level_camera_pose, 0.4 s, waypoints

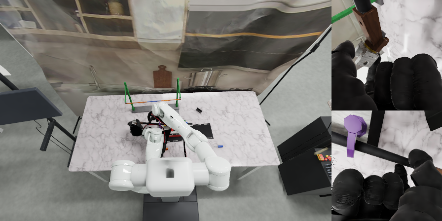R -155 1232 650, -54 64 -54, -9 -69 -72, 22, tips 4 -147 196, -6 -163 186, -12 -132 120, 20 -127 119, 24 -145 107. L -270 1225 656, -20 11 97, -88 41 -23, 35, tips -17 136 210, -10 173 196, -15 134 118, 3 130 110, 11 131 104. Camera 1382, -2 85 52, 100 2 0
R461808412446564446491431428022t500500500i500500500m500500500r500500500l500500500 L432806414480511597412541477035t500500500i500500500m500500500r500500500l500500500

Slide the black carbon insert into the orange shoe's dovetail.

R470799412443572461487445417028t498502501i499498501 L432806414480511597412541477037
